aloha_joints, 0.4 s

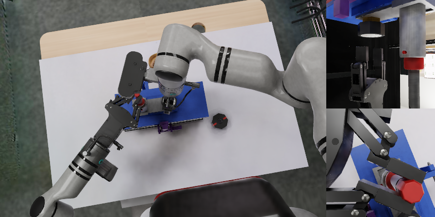R joints 82 108 -137 -58 74 81 -4, 323 -13 179, -1 0 -100, 93 -36 -1, 50. L joints 20 -116 110 75 -137 -54 -47, 320 73 264, 70 -71 0, 71 70 0, 13. Camera 155 35 984, 18 -3 -98, -17 -98 0
[0.348, -2.029, 1.915, 1.305, -2.393, -0.948, -0.816, 0.20, 1.426, 1.882, -2.396, -1.013, 1.298, 1.408, -0.064, 0.78]

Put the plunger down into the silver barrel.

[0.315, -2.013, 1.955, 1.240, -2.474, -0.954, -0.743, 0.00, 1.426, 1.882, -2.396, -1.013, 1.298, 1.408, -0.064, 0.77]
